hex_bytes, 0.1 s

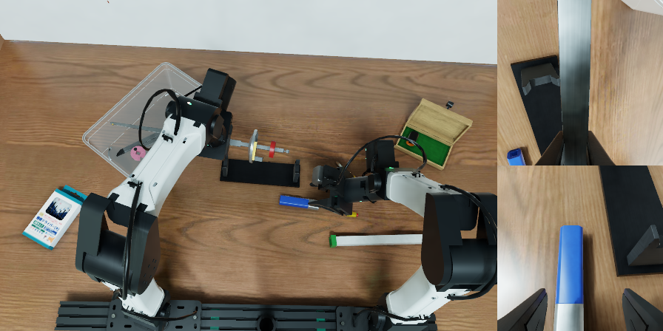R 176 879 313, -76 64 13, 15 -1 99, 48. L -54 769 404, 11 94 32, 17 -34 93, 14. Camera 933, 1 91 41, 100 -2 0

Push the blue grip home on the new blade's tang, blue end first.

8008008008008008007B2800800800800800800FFF
